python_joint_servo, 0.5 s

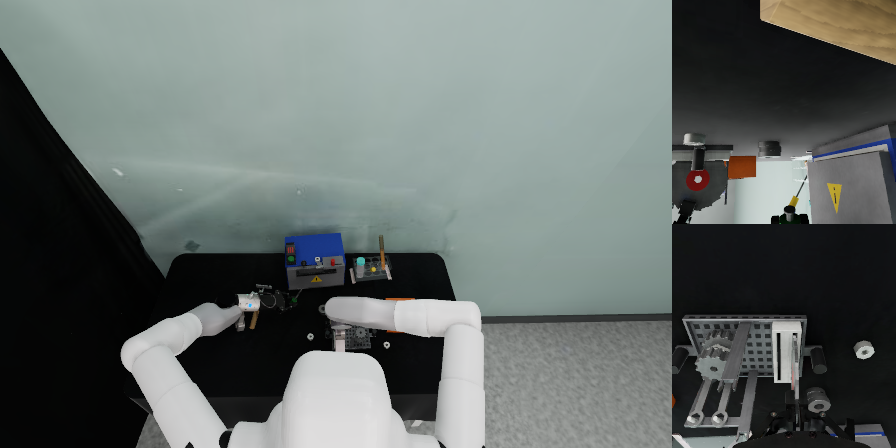R joints 93 16 -112 -91 -21 -11 63, 432 -1 93, 27 3 -96, -8 100 1, 3. L joints -81 48 121 -66 101 21 40, 527 166 100, 32 -83 -45, 93 36 0, 19. Camera -103 12 1194, 69 0 -73, 3 -100 2
right.servo_j([1.622, 0.286, -1.957, -1.586, -0.365, -0.199, 1.092])
right.gripper.move(0.003)
left.servo_j([-1.408, 0.842, 2.116, -1.147, 1.758, 0.365, 0.705])
left.gripper.move(0.019)

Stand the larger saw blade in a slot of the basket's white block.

right.servo_j([1.638, 0.273, -1.979, -1.579, -0.351, -0.193, 1.079])
right.gripper.move(0.018)
left.gripper.move(0.000)
